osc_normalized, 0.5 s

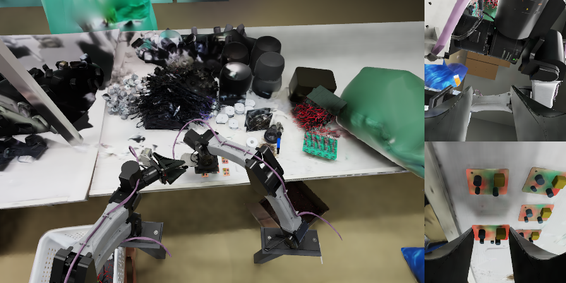R 283 8 39, 2 2 -100, 99 16 2, 40. L 210 130 199, 65 -75 -15, 25 2 97, 45. Camera -173 14 1003, 53 0 -85, 4 -100 2

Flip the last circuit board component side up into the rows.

[-0.005, 0.000, -0.078, 0.002, 0.012, -0.001, 0.61, 0.000, 0.000, 0.002, 0.000, 0.000, 0.000, -0.03]
